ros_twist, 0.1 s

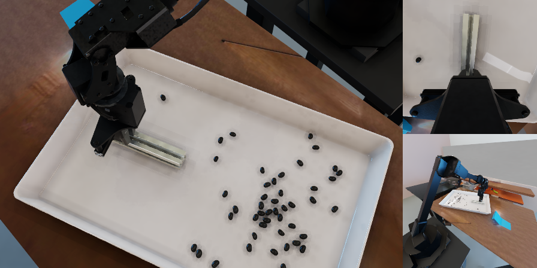R 415 -55 35, 0 2 -100, 88 47 1, 8. Camera 516 209 533, -31 -35 -89, -74 67 0

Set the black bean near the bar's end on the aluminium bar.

twist: {linear: {x: 0.000, y: 0.000, z: 0.000}, angular: {x: 0.00, y: 0.00, z: 0.00}}
gripper: {position: 0.003}
